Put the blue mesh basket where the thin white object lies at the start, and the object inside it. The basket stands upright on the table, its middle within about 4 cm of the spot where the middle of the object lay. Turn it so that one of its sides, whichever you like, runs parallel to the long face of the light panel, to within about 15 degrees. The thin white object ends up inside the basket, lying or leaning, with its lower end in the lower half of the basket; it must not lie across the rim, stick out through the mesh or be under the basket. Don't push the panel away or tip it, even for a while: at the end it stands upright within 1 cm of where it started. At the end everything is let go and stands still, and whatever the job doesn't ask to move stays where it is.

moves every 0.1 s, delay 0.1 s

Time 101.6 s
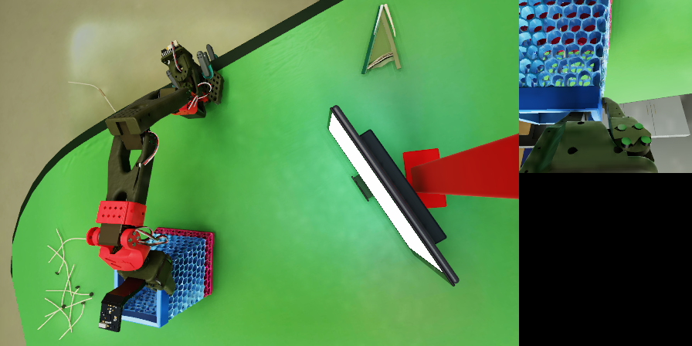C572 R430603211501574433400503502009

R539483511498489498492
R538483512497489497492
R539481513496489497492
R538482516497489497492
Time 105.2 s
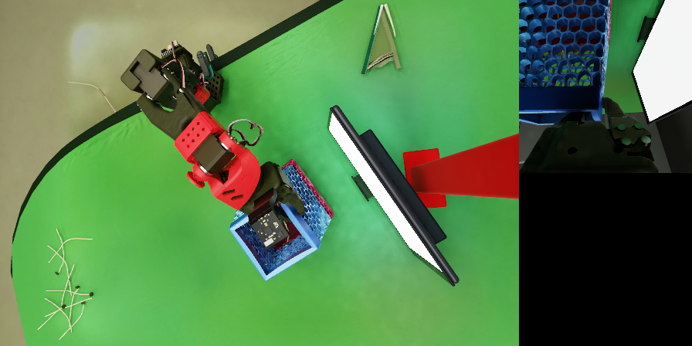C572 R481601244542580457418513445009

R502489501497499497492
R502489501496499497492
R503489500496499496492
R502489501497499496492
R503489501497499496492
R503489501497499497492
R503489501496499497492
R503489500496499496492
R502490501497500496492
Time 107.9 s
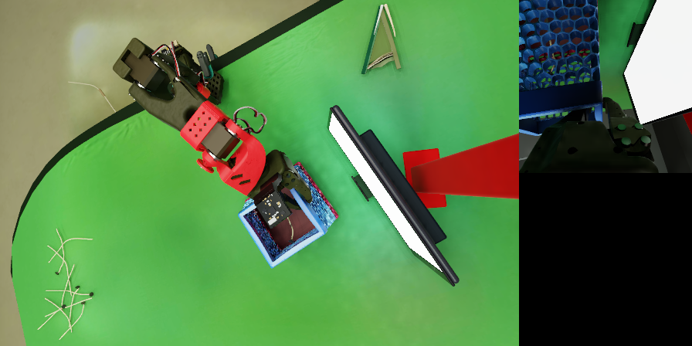C572 R483604248548575455420518443009

R502500505
R502501505
R502501505
R503501504
R502501504
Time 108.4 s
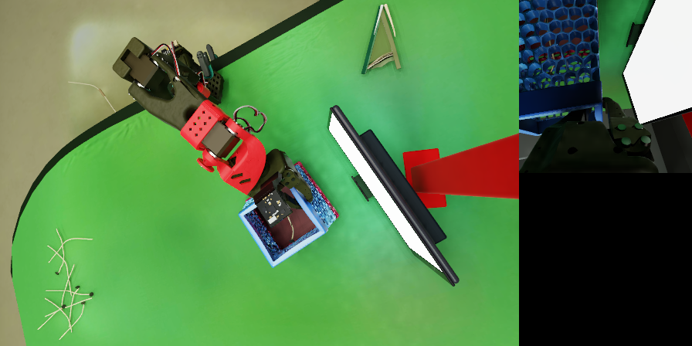C572 R483604248548575456420518443009

R502500504
R503500505
R503501505
R503500504
R503501505
R503501505
R503501504
R503500504
R503500504
R502500504
R503501504
R503500504
R502501505
R502501504
R503501505
R502501505
R502501504
R502501505
R502501504501499500514
R501501503501500500506
R500500502500500499515
R499500501499500499510
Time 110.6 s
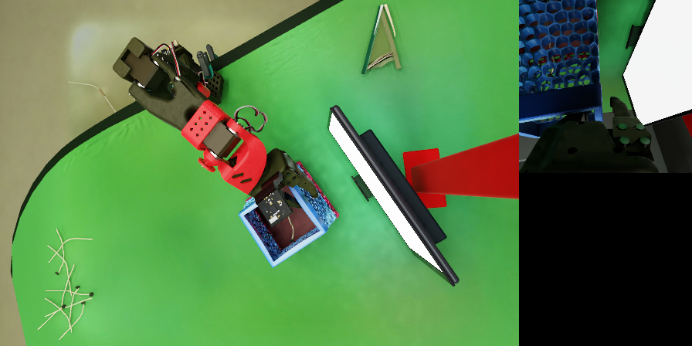C572 R483605249548576456420518443020

R493488504499501499507
R488477509
R486470512498500498500
R486468512496500496500
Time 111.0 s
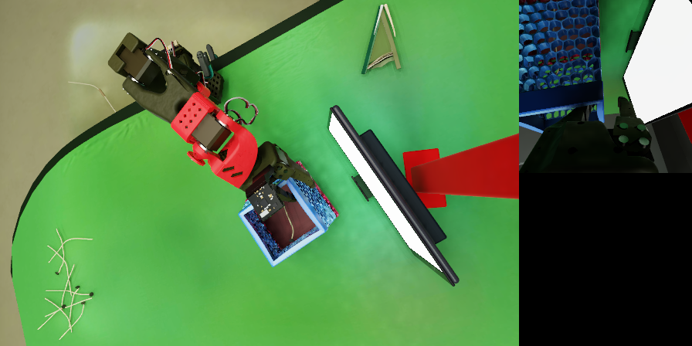C572 R479601252546578458419517443027

R484472514492500491500
R482476516489500488500
R485484514491500490500
R491487508493500492500
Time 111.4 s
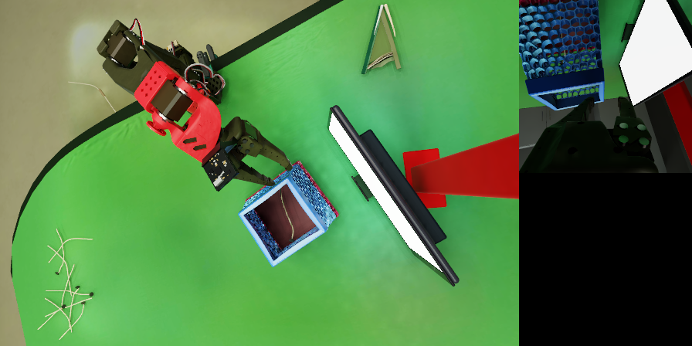C572 R473592258554568450421520442027

R495492505495500494500
R496492505496500495500
R495493505496500495500
R495493505496500495500
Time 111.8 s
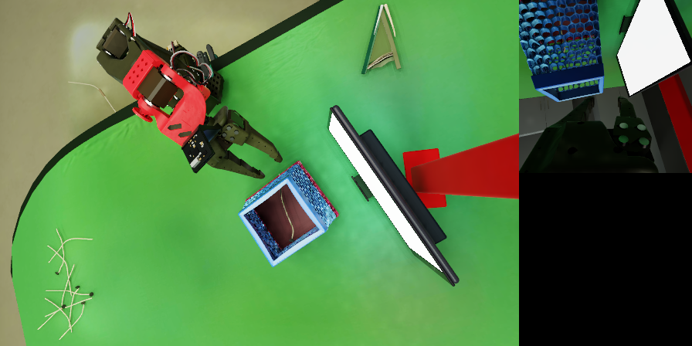C572 R471590260558563447422522441027

R496493505496500495500
R498494503497500496500
R499496501498500498500
R500496501
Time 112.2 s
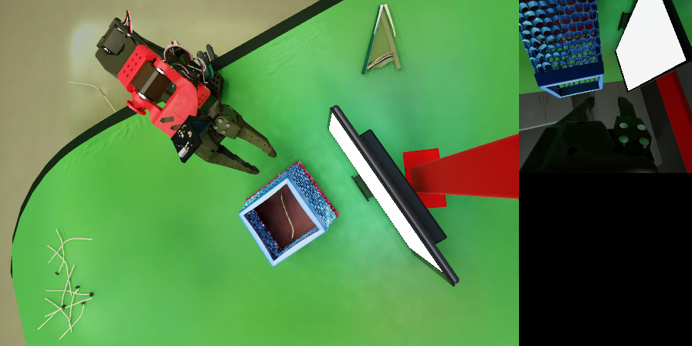C572 R470590261559560446423522440027

R500497501
R500497501
R500497501
R500497501
R500496500
R499496500
R499497501
R500497501
R500496501
R500497501
R500496501
R500497501
R500497501
R500497500
R500497501
R500497501
R500497501
R500497501
R500497501
R500497500
R500497501
R500497501
R498501502497496505500
R496506503495492512500
R495508503495490515495
R495509503496489515495
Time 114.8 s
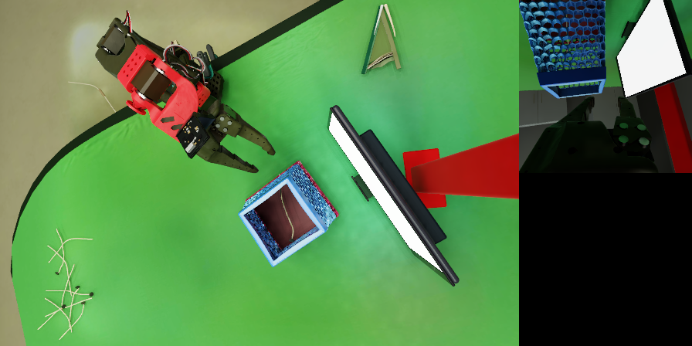C572 R469592262556565449427509432026

R496508503496489514495
R496508503496489514500
R495508503497488514495
R495508503497488514495
